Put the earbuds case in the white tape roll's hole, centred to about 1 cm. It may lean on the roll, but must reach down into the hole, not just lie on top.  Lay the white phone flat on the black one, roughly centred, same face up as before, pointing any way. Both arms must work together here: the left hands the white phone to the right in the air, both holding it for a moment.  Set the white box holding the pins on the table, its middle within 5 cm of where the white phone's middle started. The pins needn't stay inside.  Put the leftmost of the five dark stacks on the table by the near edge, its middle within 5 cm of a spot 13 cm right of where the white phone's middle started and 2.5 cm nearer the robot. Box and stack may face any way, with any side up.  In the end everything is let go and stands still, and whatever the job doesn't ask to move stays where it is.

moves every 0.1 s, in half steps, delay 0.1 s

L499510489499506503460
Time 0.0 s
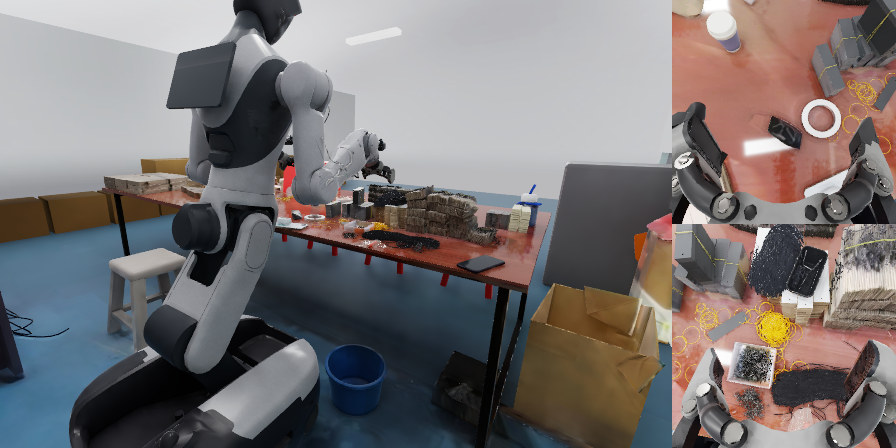C515 R549540585537560571588500453121e484533480 L452535656558557558571500429121e369529563

L496520480499514507460
L489544454497530515472
L484562436495542521491
L477578424494550526500
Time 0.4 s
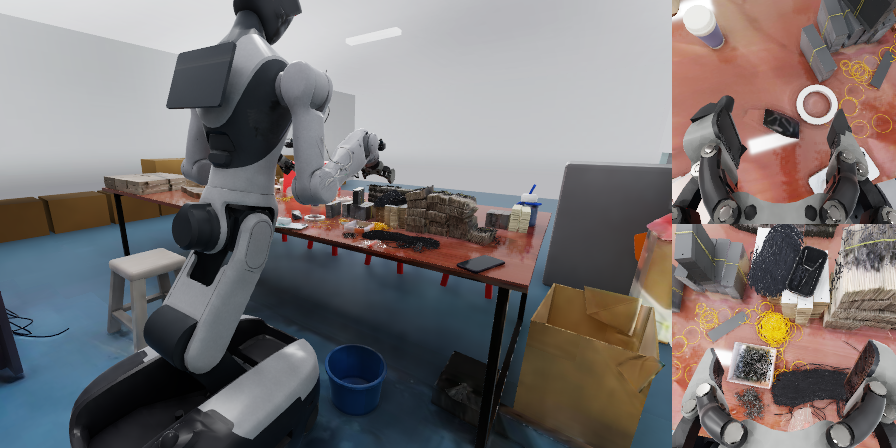C515 R549540585537560571588500453121e484533480 L452539651562561550561503421082e365528563

L475584416495554528500
L475588411494556531500
L477588410494558531500
L478586412493558529500
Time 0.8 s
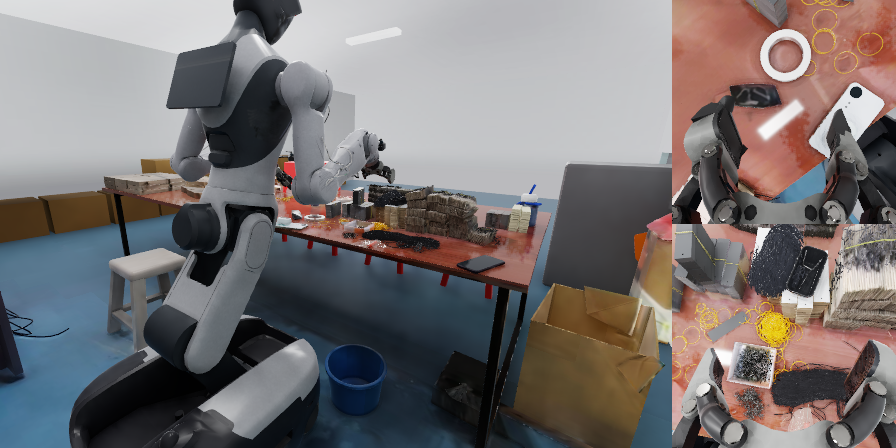C515 R549540585537560571588500453121e484533480 L447557631562576518519508402081e351523568

L478586409493558529500
L480578417496554527500e475474563
L484570424495548525500e481474570
L486550449496536518500
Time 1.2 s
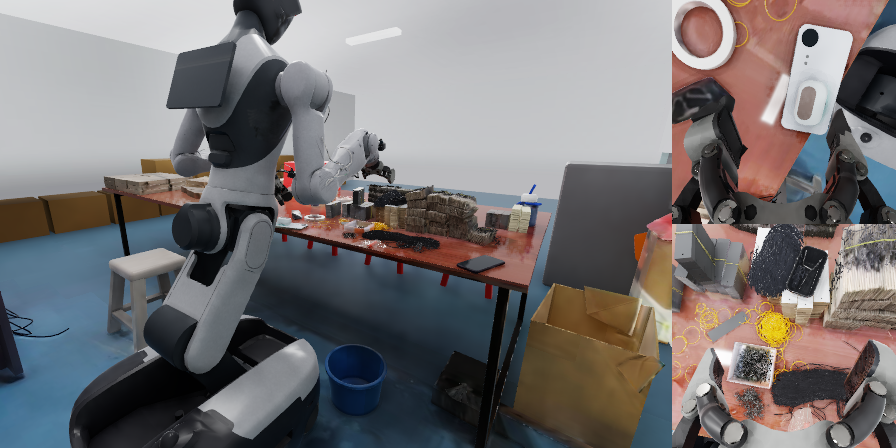C515 R549540585537560571588500453121e484533480 L443574613548588493477504403081e346519577

L494530467499522510500
L495514487500510504500e494488526
L497506495e492488523
hold
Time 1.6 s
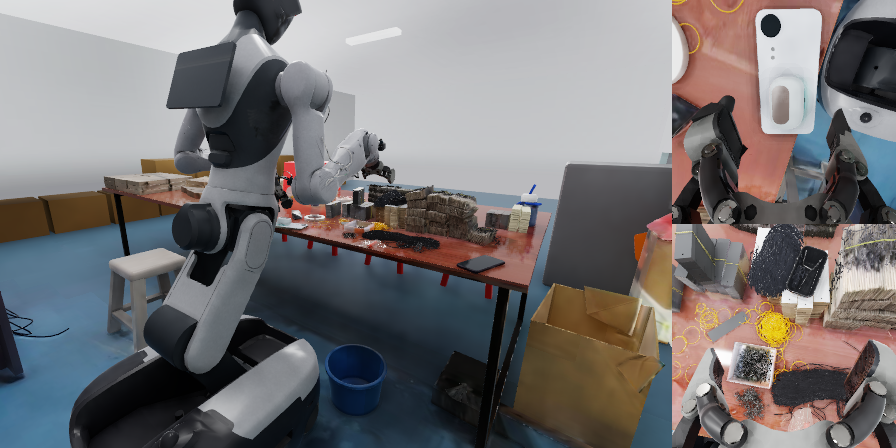C515 R549540585537560571588500453121e484533480 L442580607540590485464501407081e345517583

hold
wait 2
L503510496500500500491
L504520491500500500491
L504540486498500501495e500494513
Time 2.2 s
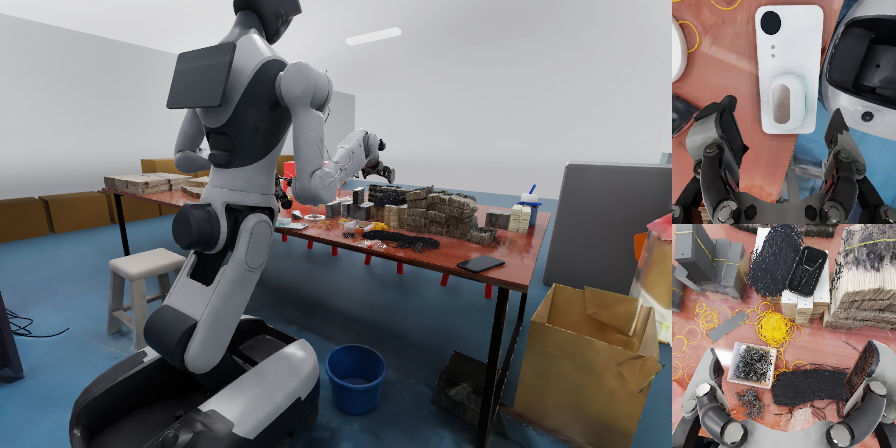C515 R549540585537560571588500453121e484533480 L442580607540591485463501407078e345517584

L503554485e501492518
L497548495
L499532498
L500522500
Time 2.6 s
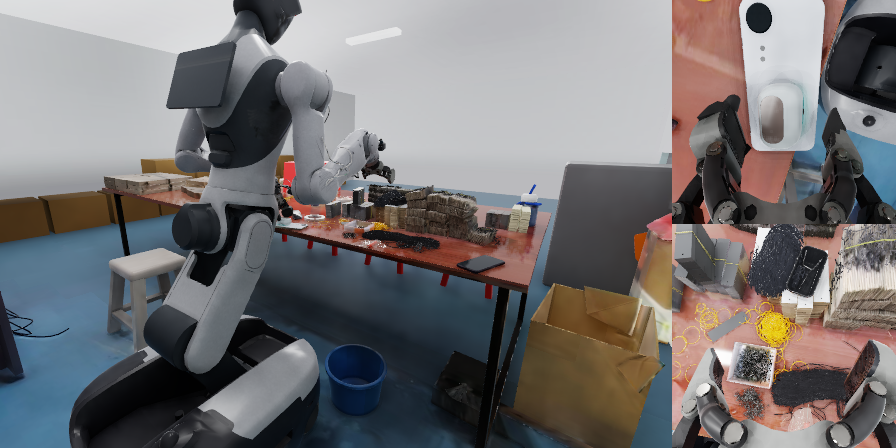C515 R549540585537560571588500453121e484533480 L442590605540591485464500407073e346516586

L500518500e498490522
L501510497e496488522
L498504501
L500500500500500500460
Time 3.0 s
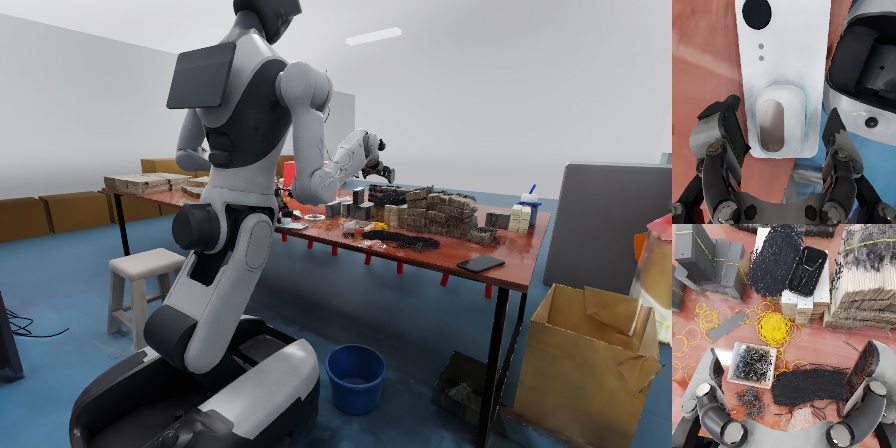C515 R549540585537560571588500453121e484533480 L442593605540591485464500407073e346515588

L500500500500500500460
L500500500500500500460
L500500500500500500460
L500500500500500500460
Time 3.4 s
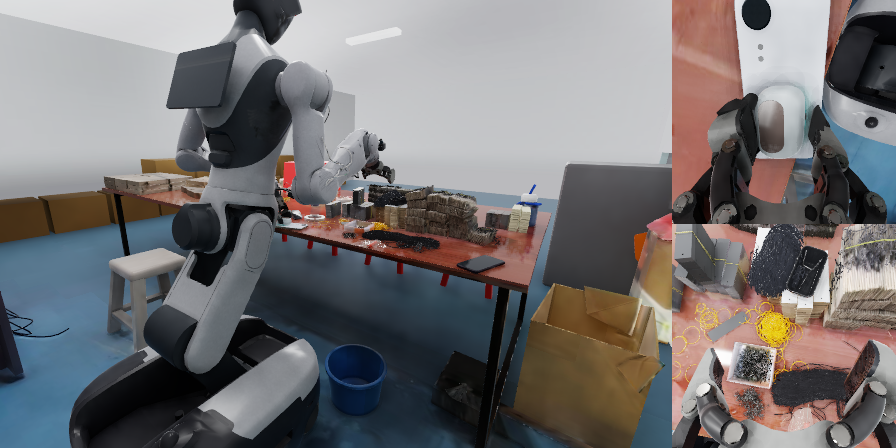C515 R549540585537560571588500453121e484533480 L443593605540591485463500407045e346515589

L500500500500500500460
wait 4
L500484500
L500470500
L513446516
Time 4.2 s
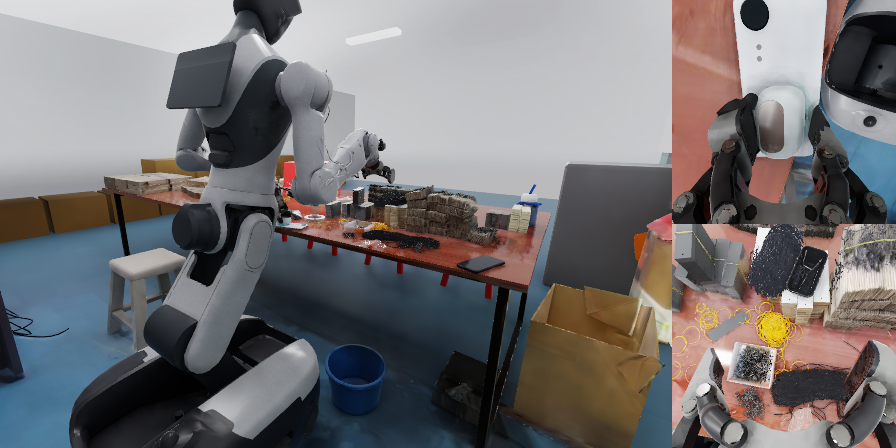C515 R549540585537560571588500453121e484533480 L442591605539591484463500407045e346515589

L523428526e506484536
L555440559503492496490e538498545
L573466581504486498490
L583488587502484499490
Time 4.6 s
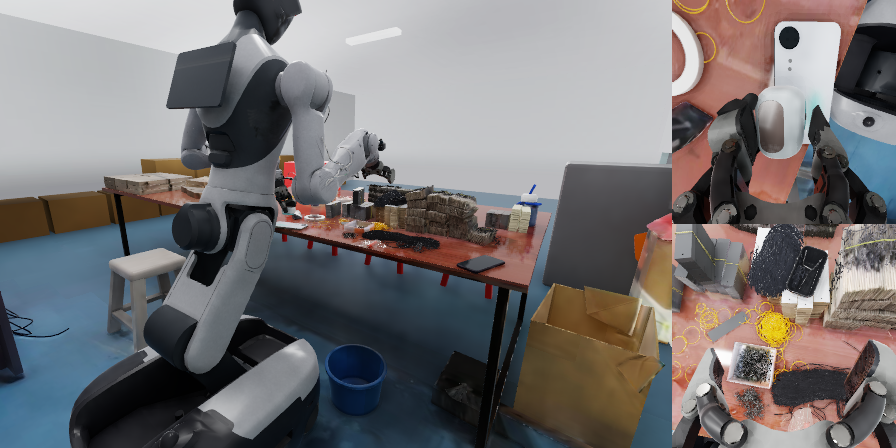C515 R549540585537560571588500453121e484533480 L449580613540591486467500406045e351514595

L590494590501484497490
L591498592500484500490
L591496592500484500490
L578510578502486499490
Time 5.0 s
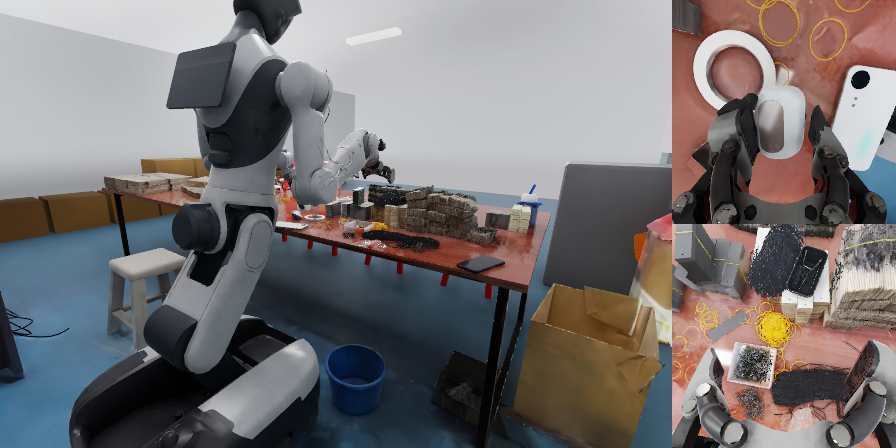C515 R549540585537560571588500453121e484533480 L466580631541591491479500402045e369517602

L565524565502490499490
L534534534
L515530515
L501520502e505492509
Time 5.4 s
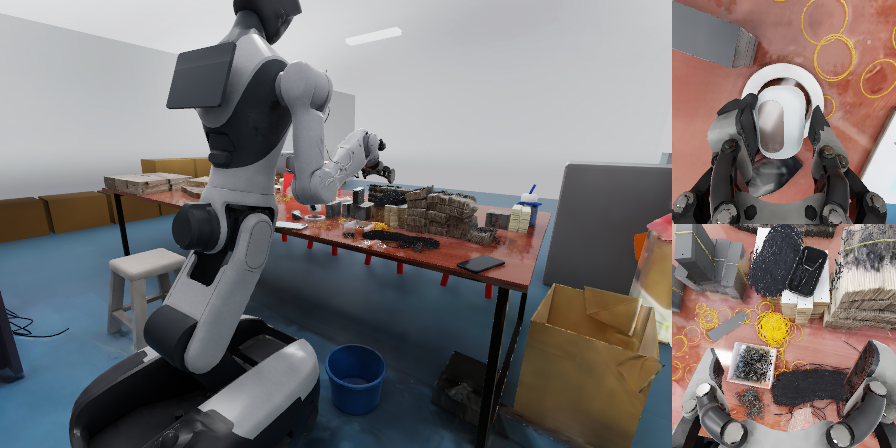C515 R549540585537560571588500453121e484533480 L477585642542590494485501401045e383515605

L502506499e498494508
hold
hold
hold
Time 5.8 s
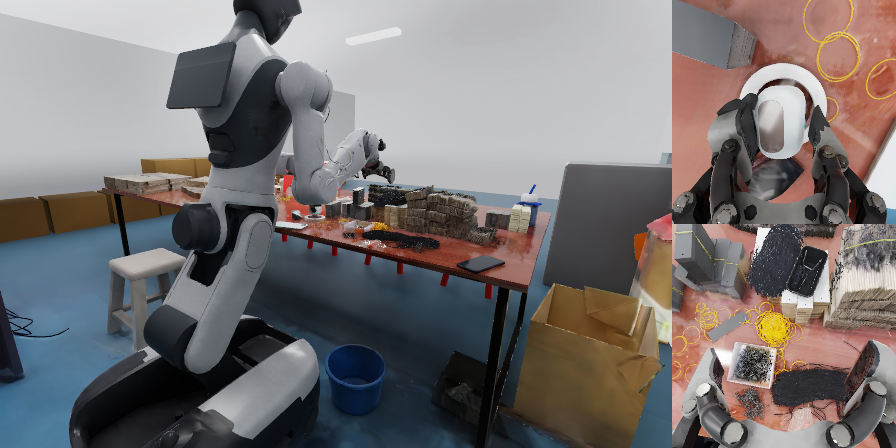C515 R549540585537560571588500453121e484533480 L477587642542591494485501401045e384515606

hold
L495508503
L491518505
L488528504
L493530499
L496528497
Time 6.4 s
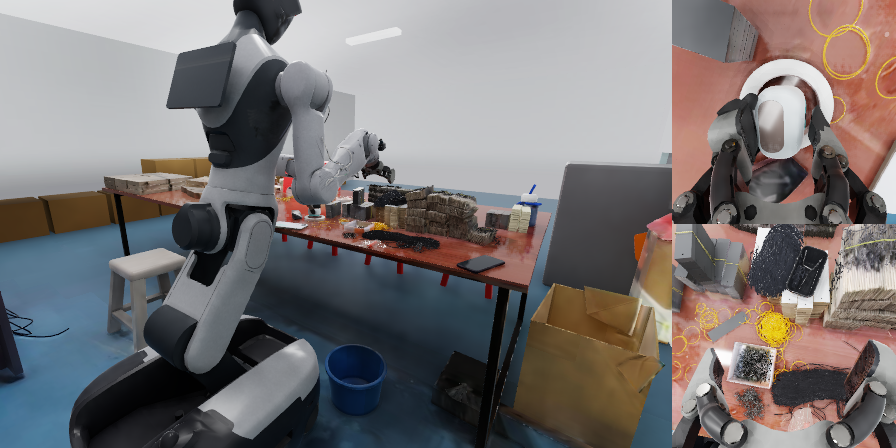C515 R549540585537560571588500453121e484533480 L476590643542590495485501401045e384515606

L500526496
L498518496
L498508496e498494505
L501500497500500500514e497494506
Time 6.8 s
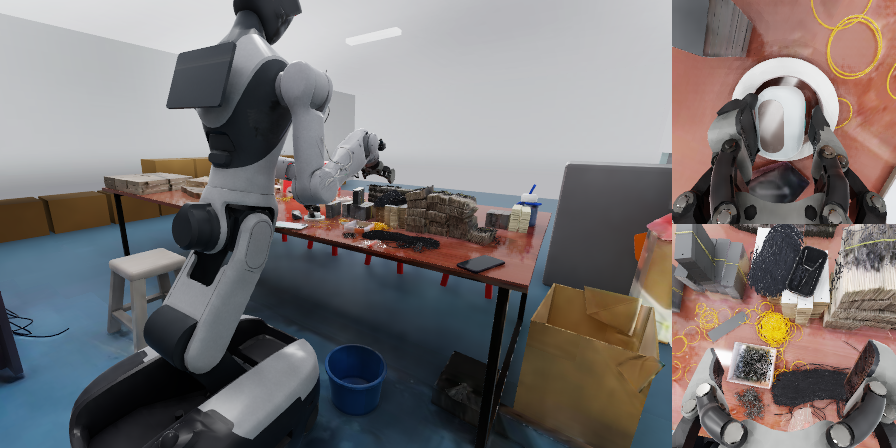C515 R549540585537560571588500453121e484533480 L476594642542590494485501401045e385515606

L498500501500500500512
L498500501500500500510
hold
hold
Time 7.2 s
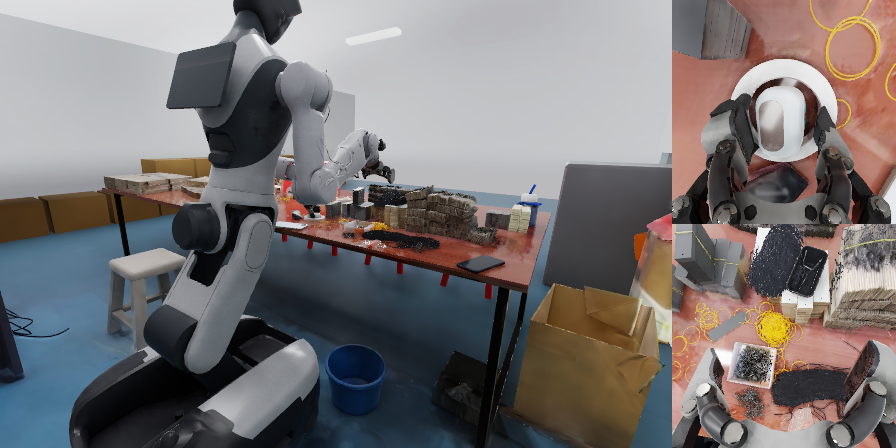C515 R549540585537560571588500453121e484533480 L476594642542590494485501401055e385514607

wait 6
L502486499
L502472499
L497446495
L490428490
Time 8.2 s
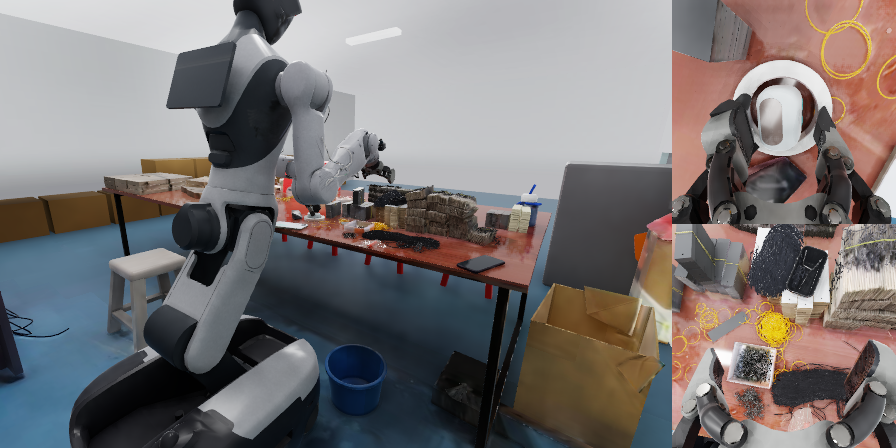C515 R549540585537560571588500453121e484533480 L476590642541591494484501401056e382514607

L470444466501506497540
L453468442502512495540
L429498420502514495539
L424510409502516495520
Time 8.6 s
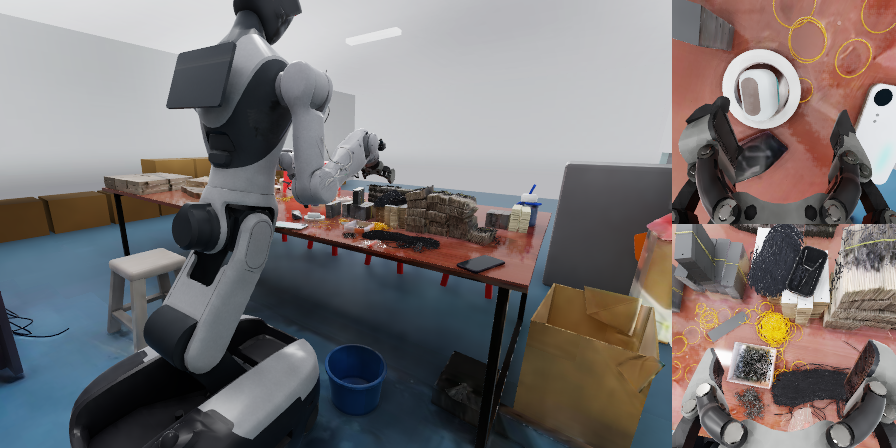C515 R549540585537560571588500453121e484533480 L469580633544590492479502402094e370514605

L419516405501518497509
L419514405500520496500
L426514413502518495500
L429514420503516496500
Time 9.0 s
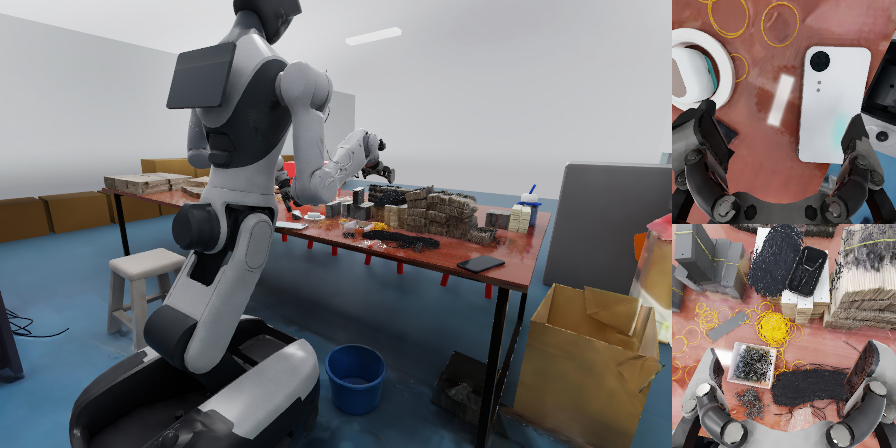C515 R549540585537560571588500453121e484533480 L454582614546588487466504406108e351512599

L451508442501510497500
L467506463500506500500
L485504485
L494502497
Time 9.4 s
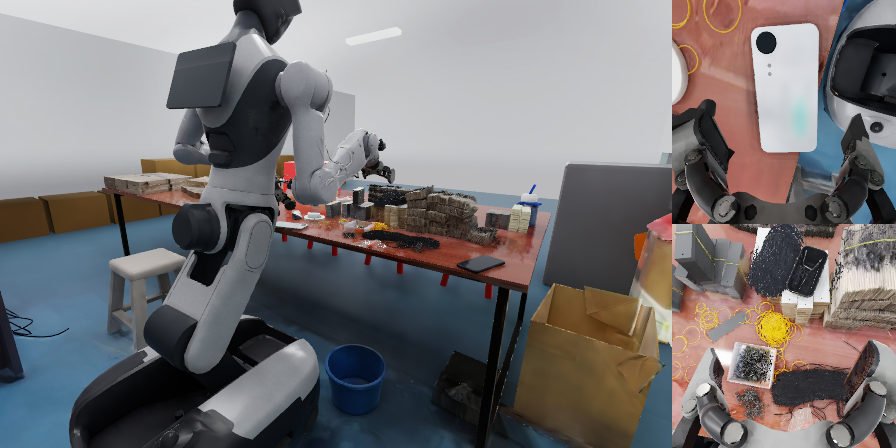C515 R549540585537560571588500453121e484533480 L445583604547587485460506409108e341508596

hold
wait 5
L501512502500500500491
L501526502500500500491
L500546500498500501493
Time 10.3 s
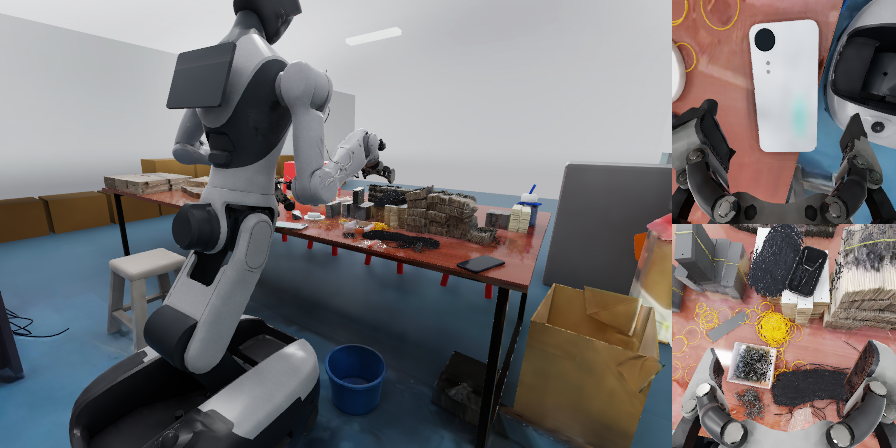C515 R549540585537560571588500453121e484533480 L445585604547587485460506409103e341508595

L501558497
L501550497
L500536496
L501526497
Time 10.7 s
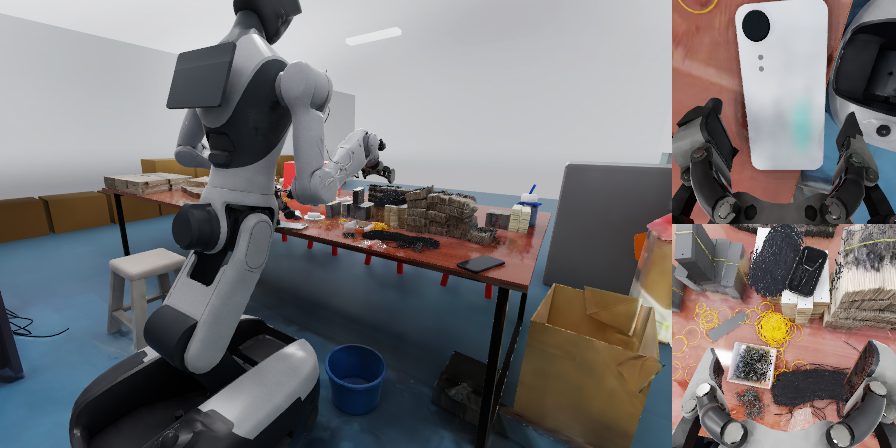C515 R549540585537560571588500453121e484533480 L445595604547587485460506408099e344511594

L501522497
L504510498
L502502499
L502500499500500500460
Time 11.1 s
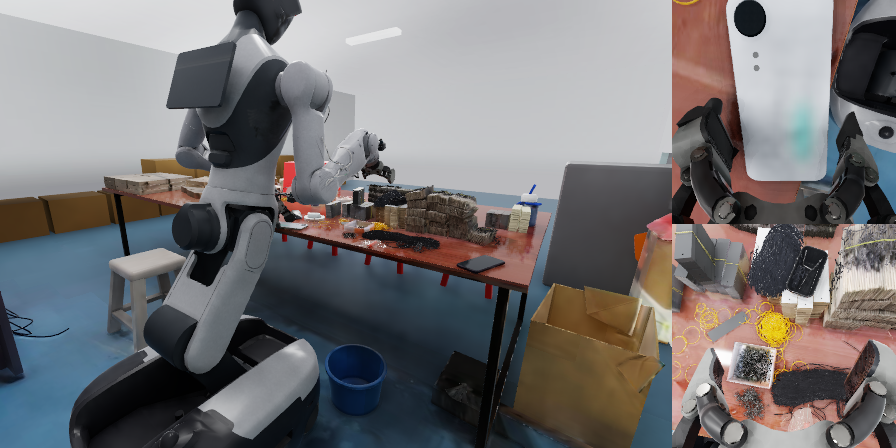C515 R549540585537560571588500453121e484533480 L445598604546587485460505408099e345512593

L501500497500500500460
L501500497500500500460
L501500497500500500460
L501500497500502500460
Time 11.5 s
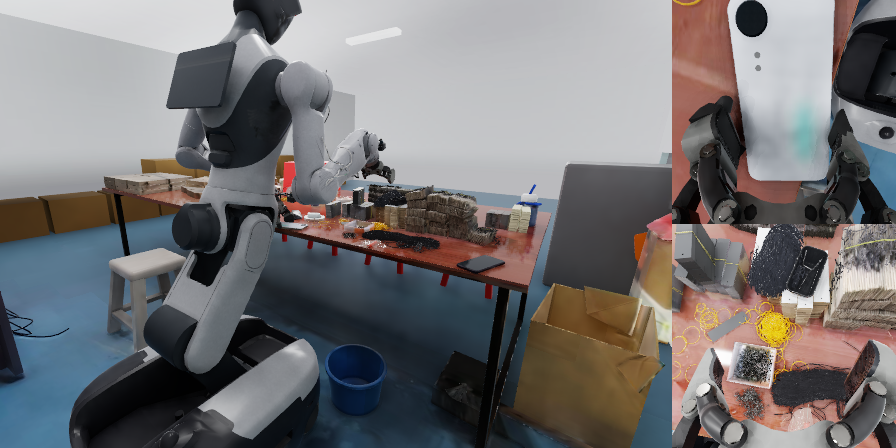C515 R549540585537560571588500453121e484533480 L445598604547587485460506408084e345512593

L501500497500502500460
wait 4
R491504500500492500489 L500488500
R480510502502484499489 L500476500
R461522499501468497493 L503452501499504498490
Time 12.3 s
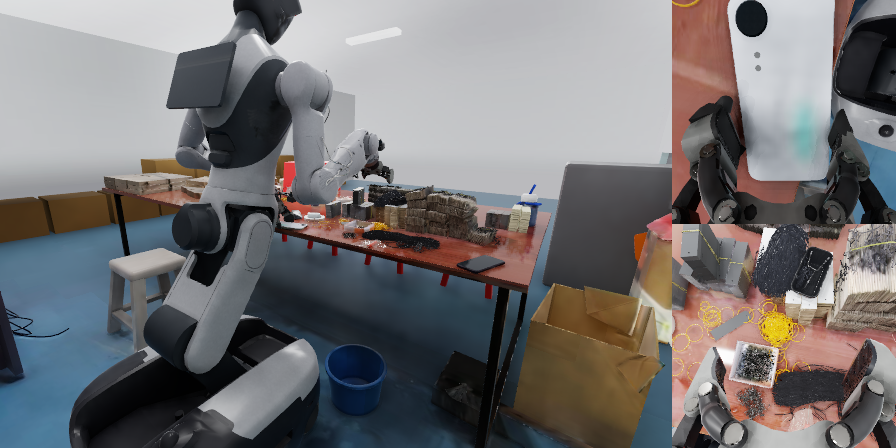C515 R547541585534559573590500457115e484533478 L444597604546588485459506409084e345512594

R442536497501454497500 L501434502499510498490
R433544493503446496500 L525424505501516497490
R425548492503440496500 L549420507502520499490
R423552492500438496500 L589432504503522496490e570508551
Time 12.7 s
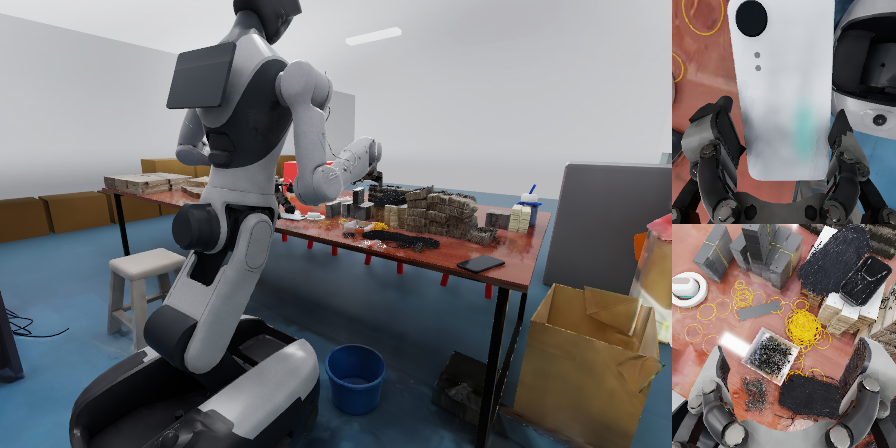C515 R533546586507555583600499492111e487531470 L446585603543588480451504413084e346509598

R424550493500438496500 L614448500502524495490e598512556
R423548496503438496500 L619460497501526497490
R424546498503438496500e582474497 L621462501501524497490
R431544499502442495500e586472508 L620464499499524498490
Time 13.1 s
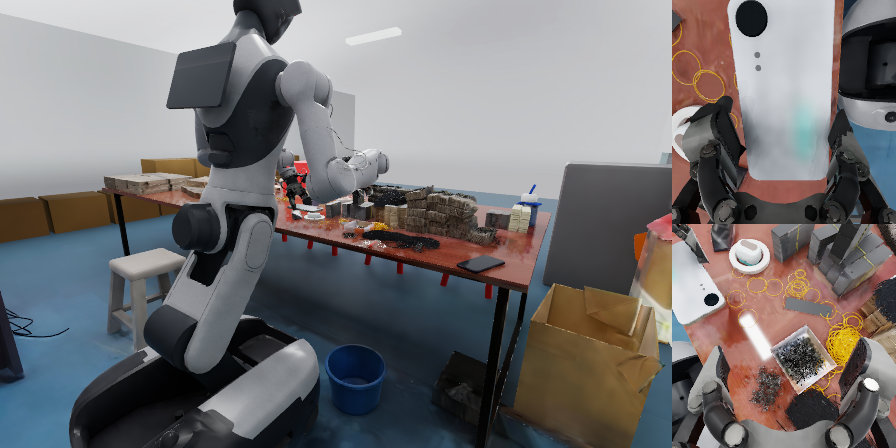C515 R515555586470553579592496538111e498527466 L467575603540588473436505423084e364511607

R438542495501444493500 L615466499499522498490e622470545
R458528498500462496500 L584474500501516497490e589460543
R478518498498478496500 L553482506503510501490
R493508499499490498500e536480503 L523492501
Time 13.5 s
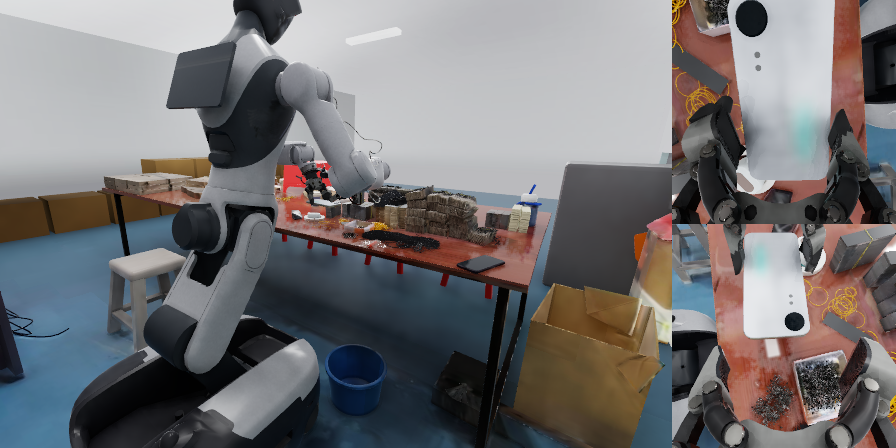C515 R503562586447553566575493566111e511522468 L486570602536587467426506433084e385508614

R500506500e519488501 L511494499
hold
hold
hold
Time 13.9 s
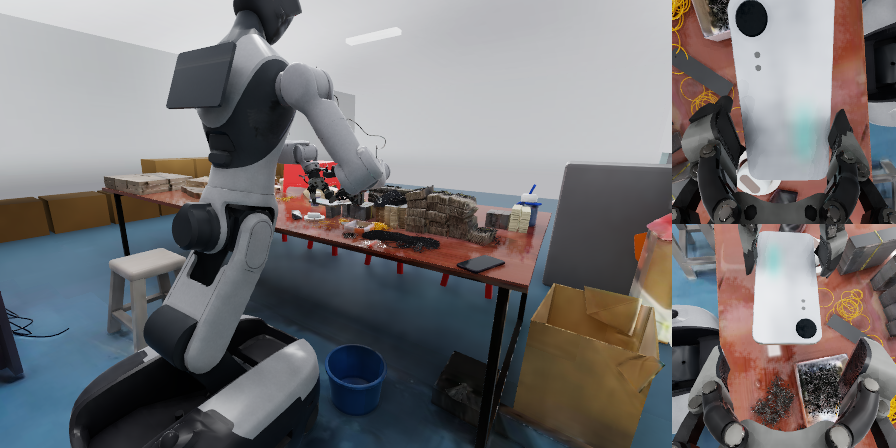C515 R503563585445553564573493568111e515520469 L488569602535588467425505434084e388507614

hold
R495506507502500499493
R489512513500498500493
R475522525e516498521
R469528535e520498528
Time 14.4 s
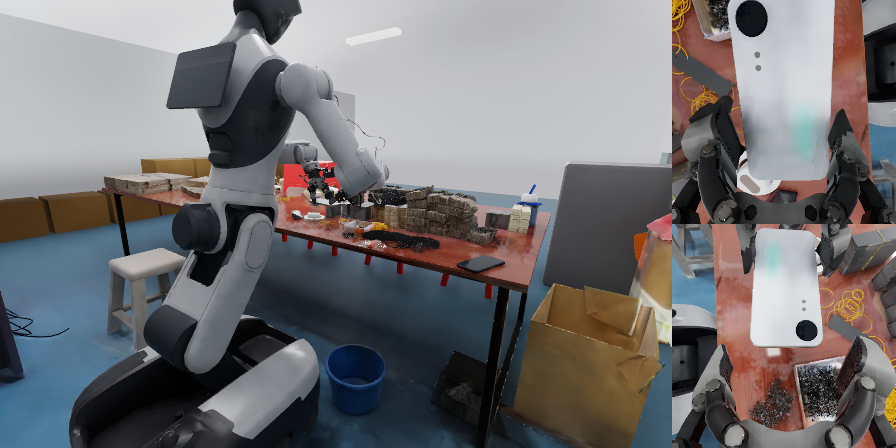C515 R501565588445553564573493568105e515521470 L488569602535587467425505434084e388507614

R474526523
R483516518
R486510517e519492515
R487508514e527484513
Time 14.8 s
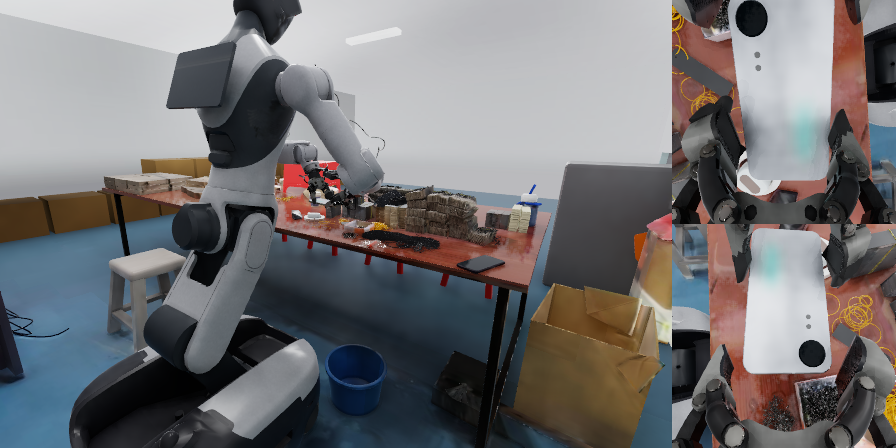C515 R497569592445553564572493569105e517521474 L488569602535587467425505434084e388507614

R495506503
hold
R500498500500498500460
R500498500500500500460
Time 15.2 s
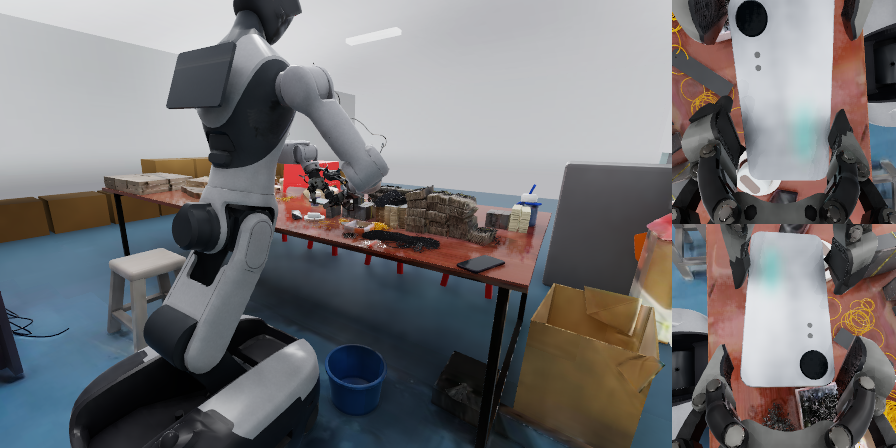C515 R496570593444553564572493569099e520519476 L488569602535587467425505434084e388507614

R500500500500500500460
R498500501500500500460e513490500
R498500501500500500460e513490500
R499500498500500500460
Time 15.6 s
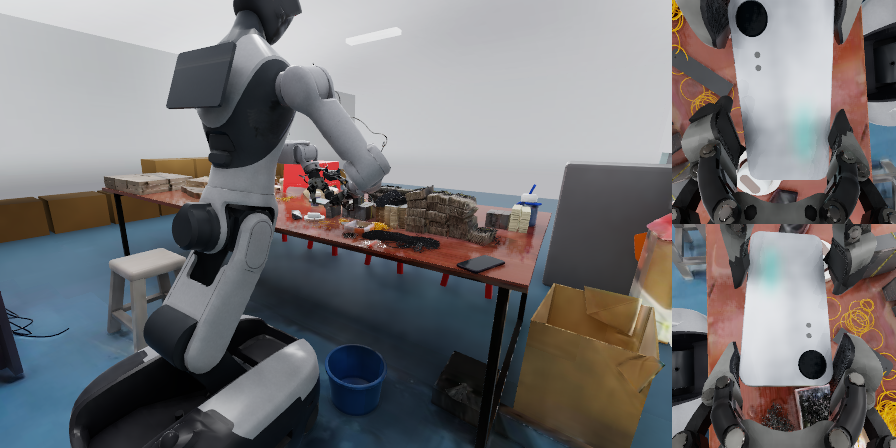C515 R496570594445554564572492569088e521518476 L488569602535588467425505434084e388507614

hold
hold
hold
L500500500500500500529
L500500500500500500529
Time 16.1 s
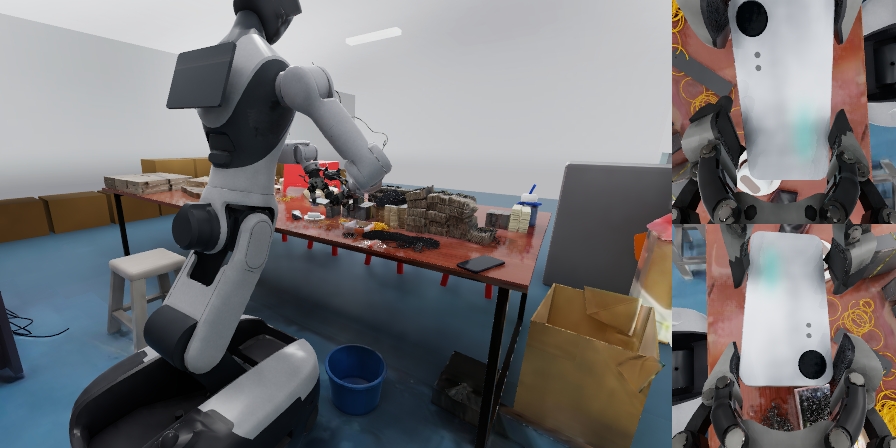C515 R496570594445554564572492569088e522518476 L488569602536587467425505434085e388507614

L500500500500502500525
L497502499500502500507
hold
L496504502
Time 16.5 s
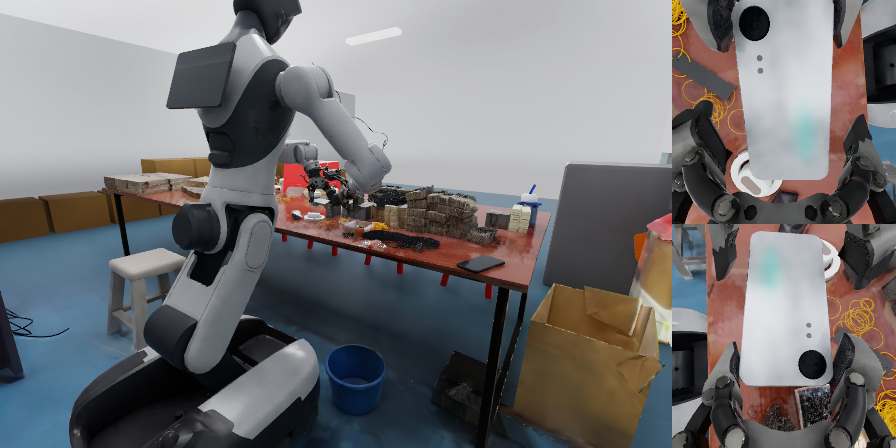C515 R496570593445554564572492569088e522518476 L489569602536587466425505434112e388507614

L496504502
L496504502
L498502501
R509498488 L496490505
R521498475 L494478506
R548502447 L497462511
R570502424e544436447 L499452512e494454540
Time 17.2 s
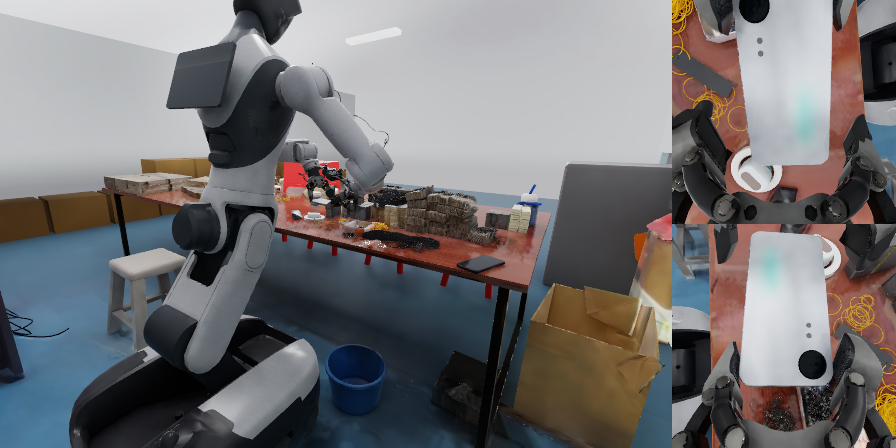C515 R498569590444553564572493569088e524515472 L487566602535587466425505434112e387506616

R590510406498522496490e540416415 L511468508502486499460e495460532
R600512398495544496490 L516494505503476501460
R590516388495552498490 L524516489498462501460
R584518386496556500490 L533524485497448499460
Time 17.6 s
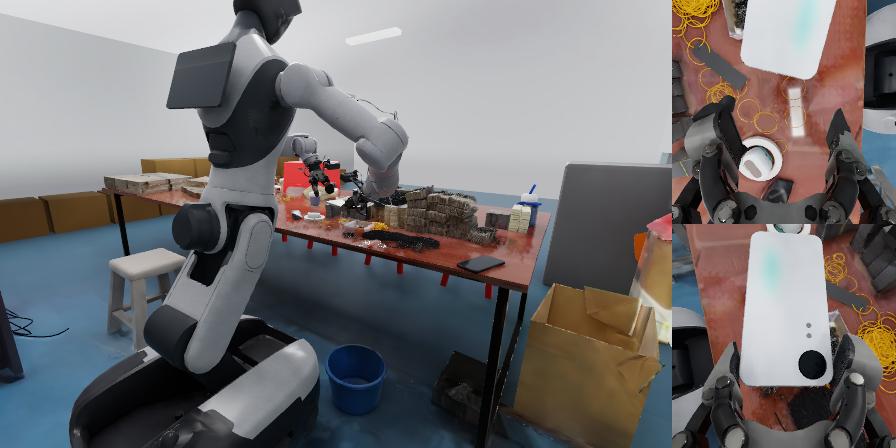C515 R517569573460552576586491551088e530499457 L491561605541587472436506424074e387502619

R581520386496556500490 L534526479497444499472
R579520385494554501490 L536524478497442499487
R580518387493554499490 L539524479496442497500
R579518389493554499490 L538526477495444498500
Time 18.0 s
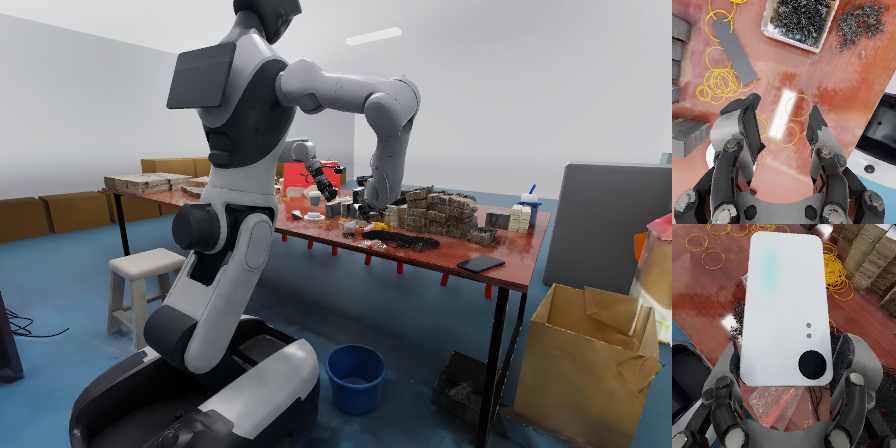C515 R536571553497551586599492508088e534478448 L499566604550586492475506403041e388509612

R577518390494552501490 L536526478496442500500
R578518392496552500490 L537526480496442500500
R580516395496554500490 L539526479496442500500
R583514396496556500490 L537528480497442499500
